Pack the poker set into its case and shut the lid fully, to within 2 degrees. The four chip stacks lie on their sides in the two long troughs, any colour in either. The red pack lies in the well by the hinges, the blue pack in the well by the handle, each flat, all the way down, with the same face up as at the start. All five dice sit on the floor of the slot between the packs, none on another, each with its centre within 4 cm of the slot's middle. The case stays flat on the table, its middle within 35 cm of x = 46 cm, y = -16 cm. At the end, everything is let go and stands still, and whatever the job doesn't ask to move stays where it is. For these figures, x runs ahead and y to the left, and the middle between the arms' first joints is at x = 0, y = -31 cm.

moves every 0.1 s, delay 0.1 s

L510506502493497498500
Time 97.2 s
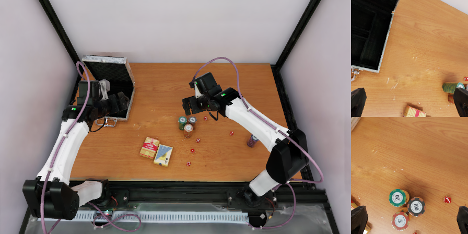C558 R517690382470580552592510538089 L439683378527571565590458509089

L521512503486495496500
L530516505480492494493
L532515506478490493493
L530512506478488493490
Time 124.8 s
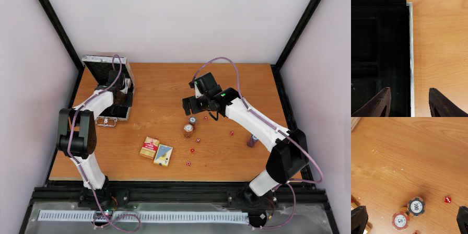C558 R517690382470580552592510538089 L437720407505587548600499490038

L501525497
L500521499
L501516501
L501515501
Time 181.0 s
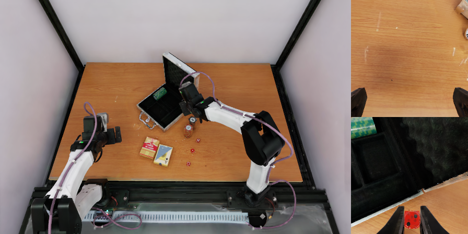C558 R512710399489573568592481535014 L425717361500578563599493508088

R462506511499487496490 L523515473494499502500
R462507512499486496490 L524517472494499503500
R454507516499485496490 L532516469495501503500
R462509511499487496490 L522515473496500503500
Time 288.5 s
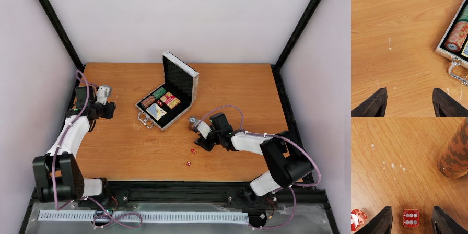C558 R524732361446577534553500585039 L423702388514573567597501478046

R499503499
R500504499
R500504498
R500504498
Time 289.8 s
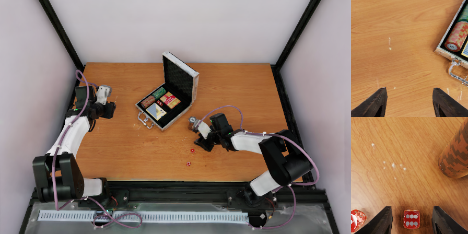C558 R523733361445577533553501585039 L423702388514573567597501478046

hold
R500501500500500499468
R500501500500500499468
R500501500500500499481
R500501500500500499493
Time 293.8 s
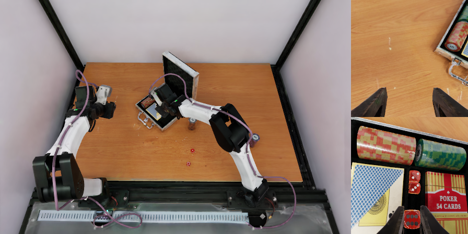C558 R481723404470575558567473570014 L423702388514573567597501478046

R505491508503503499490
R505491508502503500490
R505491508502503500490
R505491508502503500490
R504491507502503500490
R503491507502503500490
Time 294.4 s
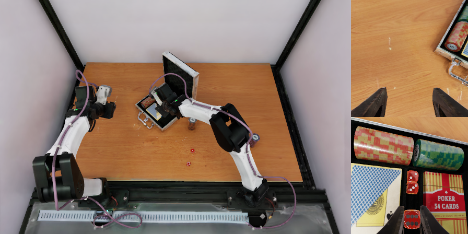C558 R481723405470575559567473569014 L423702388514573567597501478046

R503491507502503500490
R503491507502503500490
R503491507502503500490
R503491507502503500490
R503492506502503499490
R504494505502502499490
R504498502
R503500500
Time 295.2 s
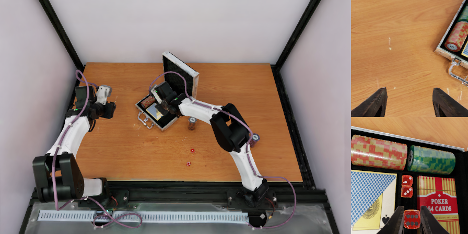C558 R481721406471574561568471568014 L423702388514573567597501478046

R503500500
R502500500
R502500500
R502500500
R502500500
R502500500
R502500500
R502504501
R503507503
R502508503
R502510502
R501512502
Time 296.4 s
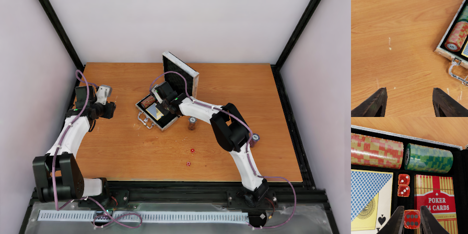C558 R482722407472574561568471567014 L423702388514573567597501478046

R499512502
R499511501
R499512501
R499512500
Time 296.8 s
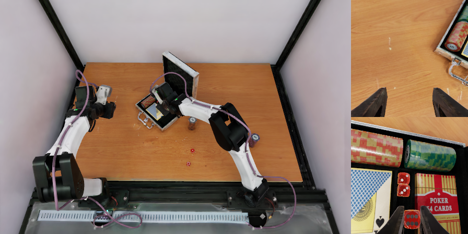C558 R482724407473575561568471567014 L423702388514573567597501478046

R500511500
R500511499
R501510499
R500508499
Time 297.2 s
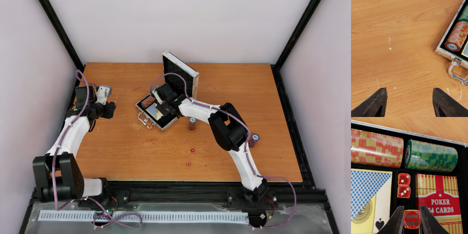C558 R482724408472574561569471567014 L423702388514573567597501478046

R501508499
R501508499
R501508499
R501508499
R500508498
R500508498
R500507498
R499505499
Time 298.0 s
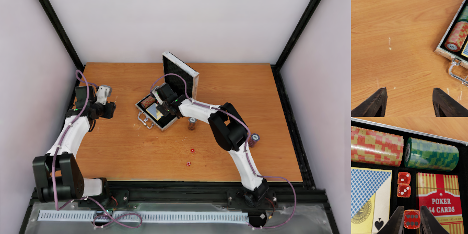C558 R483725408473574561569471567014 L423702388514573567597501478046

R499505499
R500505499
R500505499
R500505499
R500505499
R500505499
R500505499
R500505499
R500505499
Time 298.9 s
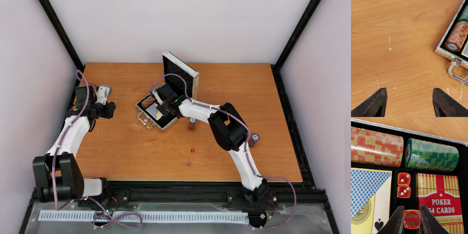C558 R482725408472574561568471567014 L423702388514573567597501478046

R499504499
R499502499
hold
hold
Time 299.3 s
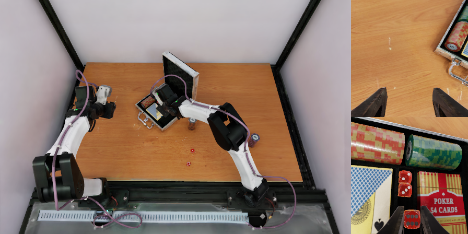C558 R483727408472574561568470567014 L423702388514573567597501478046

hold
R499501499500501501490
R498503498
R495504495500501503490
R491504493499501504490
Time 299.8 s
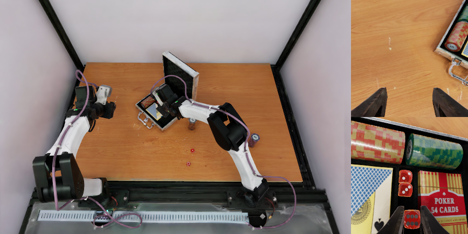C558 R483727407472574561568470567014 L423702388514573567597501478046

R488504490498501505490
R487505487497501505490
R489506488494500507490
R491507489491500509490
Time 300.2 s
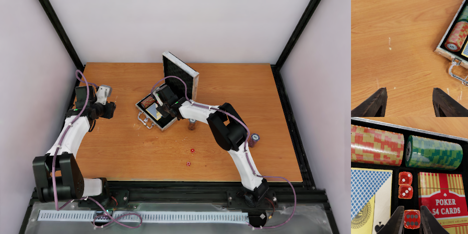C558 R482727408471573562571472565014 L423702388514573567597501478046

R493508491489499511490
R495507493488499512490
R494508492487497513490
R495508492487497514490
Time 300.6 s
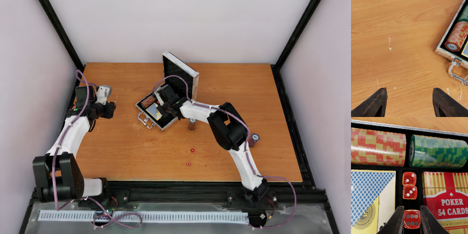C558 R482728407466574558573481566014 L423702388514573567597501478046

R494507494491497512490
R493506497496498510490
R493505500498498506490
R494504501499499503490
